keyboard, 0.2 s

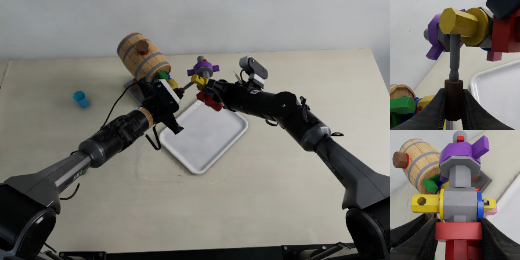R 48 615 411, -61 54 57, 68 73 3, 42. L -53 647 423, 52 42 74, 59 46 -67, 17. Camera 857, 0 90 44, 100 0 0

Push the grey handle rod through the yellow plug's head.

R> d2 r1 w2 x14 L> d7 r6 w1 x15
